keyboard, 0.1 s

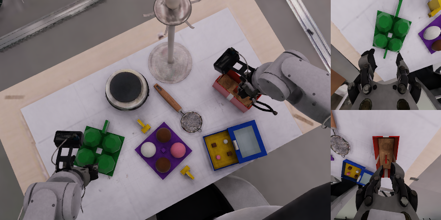R 233 932 241, -15 98 15, 67 -1 74, 19. L -228 920 4, 1 95 30, 100 -1 -1, 56. Camera 1024, 0 98 18, 100 0 0

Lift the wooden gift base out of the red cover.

R> a2 f8 w1 x1
